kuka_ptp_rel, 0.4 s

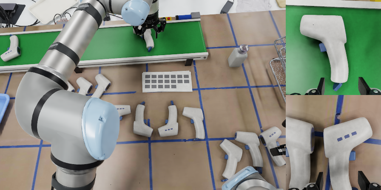R joints 34 -108 152 -135 -89 -65, 251 -506 52, -1 1 -100, 15 -99 -1, 59. L joints -109 -145 -39 -84 91 -23, 764 -27 149, 4 -1 -100, 6 -100 1, 56. Camera 178 -13 815, 40 4 -91, -3 -100 -5

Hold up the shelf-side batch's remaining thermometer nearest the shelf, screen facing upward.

R: PTP_REL {A1 -0.03, A2 0.02, A3 0.07, A4 -0.09, A5 -0.02, A6 0.01}
R: GRIP(58.4)
L: PTP_REL {A1 0.01, A2 -0.04, A3 -0.02, A4 0.06, A5 0.00, A6 0.01}
L: GRIP(56.0)
